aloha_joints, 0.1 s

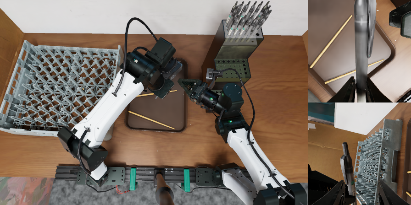R joints 13 68 35 21 -41 67, 327 -73 269, 59 79 -15, 12 -28 -95, 33. L joints -37 104 112 -79 7 3, 308 -2 266, 18 -27 -95, -67 -74 9, 10. Camera 24 19 906, 34 1 -94, 2 -100 -1
[-0.649, 1.824, 1.956, -1.386, 0.125, 0.060, 0.11, 0.221, 1.182, 0.611, 0.367, -0.720, 1.168, 0.35]

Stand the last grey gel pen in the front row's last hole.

[-0.649, 1.831, 1.958, -1.387, 0.123, 0.063, 0.00, 0.224, 1.185, 0.617, 0.375, -0.718, 1.171, 0.35]
